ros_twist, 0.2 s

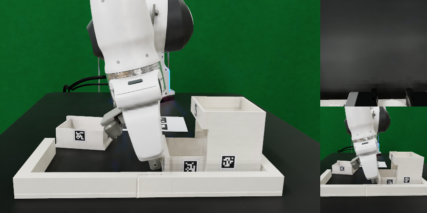R 574 -25 26, 1 23 -97, -100 4 0, 19. Camera 1107 -76 242, -97 11 -23, 10 99 3

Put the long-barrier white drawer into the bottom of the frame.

twist: {linear: {x: 0.002, y: 0.004, z: -0.001}, angular: {x: 0.00, y: 0.00, z: 0.02}}
gripper: {position: 0.017}
